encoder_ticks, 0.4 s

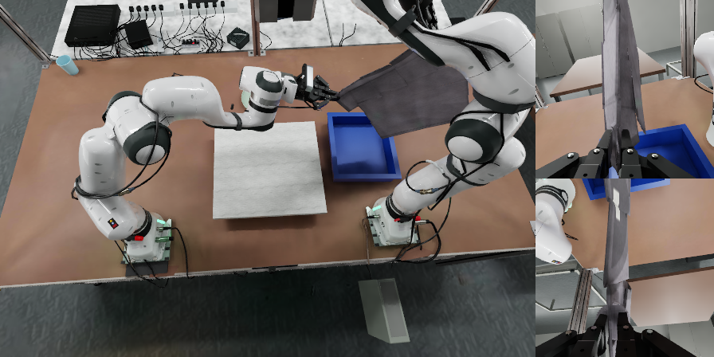R joints 25 -7 15 -74 -40 36 -62, 306 -452 667, -16 -67 -72, 97 -23 0, 12. L joints -53 29 -13 -87 -98 154 126, 356 -266 372, -6 -96 -28, -98 12 -18, 13. Camera -286 29 1193, 38 -2 -93, -7 -100 0
2329,1964,2223,1207,1588,2460,1338,12,1448,2379,1900,1055,938,3799,3479,13

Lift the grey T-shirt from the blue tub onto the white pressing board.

2328,1964,2223,1207,1588,2460,1338,0,1447,2370,1902,1045,941,3799,3474,0
